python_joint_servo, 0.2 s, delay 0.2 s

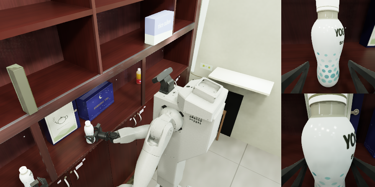R joints -22 1 57 82 -19 -5 -35, 613 267 92, 93 37 0, 37 -93 -1, 89. L joints -1 44 26 -60 39 -7 43, 575 778 84, 100 -7 0, -7 -100 0, 89. Torso joints -205. Base. Camera -427 1001 1292, 49 -67 -56, -81 -59 0
right.servo_j([-0.393, 0.021, 0.994, 1.430, -0.323, -0.084, -0.616])
right.gripper.move(0.089)
left.servo_j([-0.025, 0.765, 0.452, -1.040, 0.689, -0.124, 0.752])
left.gripper.move(0.089)
torso.move(-0.205)
base.move(0.000, 0.000, 0.000)

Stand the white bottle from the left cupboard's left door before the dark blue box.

right.servo_j([-0.366, -0.034, 1.024, 1.530, -0.327, -0.105, -0.654])
right.gripper.move(0.090)
left.servo_j([0.075, 0.772, 0.386, -0.962, 0.666, -0.134, 0.747])
left.gripper.move(0.090)
base.move(0.000, 0.000, -0.002)
